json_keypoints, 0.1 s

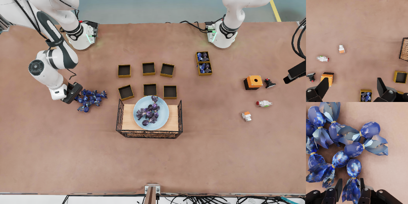R 451 -480 29, 0 2 -100, 86 -51 -1, 36. L 573 511 460, 4 -9 -100, 12 -99 9, 89. Camera 825 29 934, -35 -2 -94, 0 100 -2
{"right": {"points": [450.4, -481.6, 149.4, 426.5, -465.4, 29.6, 474.7, -493.7, 29.2]}, "left": {"points": [567.8, 521.1, 579.2, 579.5, 456.8, 464.7, 566.4, 564.8, 454.8]}}

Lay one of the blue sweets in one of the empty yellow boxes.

{"right": {"points": [456.4, -480.4, 135.0, 432.6, -466.0, 15.1, 480.4, -494.2, 15.0]}}
